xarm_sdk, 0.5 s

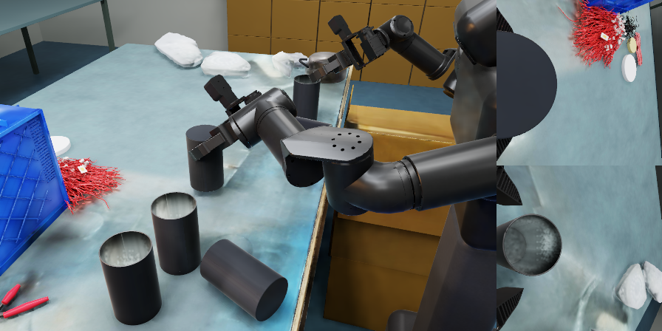R 443 -506 164, 70 -32 -64, -41 -91 1, 94. L 672 -19 119, 74 -20 -64, -26 -97 0, 91. Camera 294 863 663, 23 -82 -53, -96 -27 -1
right.set_servo_cartesian([442.8, -506.5, 164.4, 179.5, -50.3, -23.8])
right.set_gripper_position(847)
left.set_servo_cartesian([672.4, -18.9, 118.7, -179.9, -50.2, -14.8])
left.set_gripper_position(819)

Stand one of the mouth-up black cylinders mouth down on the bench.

right.set_servo_cartesian([458.8, -512.0, 137.8, 179.7, -50.2, -24.0])
right.set_gripper_position(850)
left.set_servo_cartesian([679.5, -12.1, 97.9, -180.1, -50.1, -14.7])
left.set_gripper_position(677)
